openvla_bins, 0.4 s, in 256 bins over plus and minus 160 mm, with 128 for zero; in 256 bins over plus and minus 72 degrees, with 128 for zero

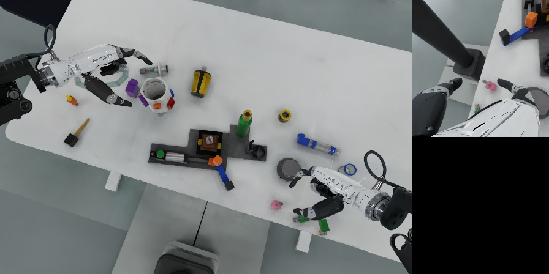R 194 130 615, -67 44 60, -1 -81 58, 50, tips 0 94 197, -1 172 206, -11 117 143, -31 122 144, -48 129 144. L -148 -121 616, 82 40 41, 45 -89 -3, 90, tips 25 76 196, 26 188 207, 31 119 145, 50 121 142, 66 128 140. Camera 760, -2 -27 -96

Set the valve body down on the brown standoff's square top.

128 128 128 128 128 128 147 128 128 128 128 128 128 128 128 128 128 128 128 128 128 128 120 125 168 107 138 87 255 128 128 128 128 128 128 128 128 128 128 128 128 128 128 128
